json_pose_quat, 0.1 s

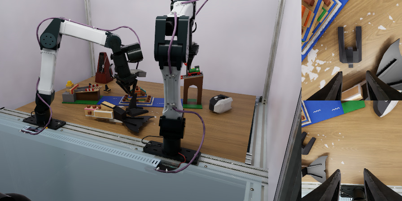R 246 -265 254, 27 3 -96, 4 -100 -2, 31. L 225 -16 116, 23 -14 -96, -50 -86 1, 33. Camera -722 -550 503, 85 38 -37, 41 -91 0
{"right": {"position": [0.246, -0.265, 0.254], "rotation": [0.014, -0.990, -0.019, -0.138], "gripper": 0.031}, "left": {"position": [0.225, -0.016, 0.116], "rotation": [0.038, 0.956, -0.258, 0.130], "gripper": 0.033}}

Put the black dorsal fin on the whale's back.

{"right": {"gripper": 0.032}, "left": {"position": [0.235, -0.015, 0.086], "rotation": [0.033, 0.957, -0.257, 0.127], "gripper": 0.032}}
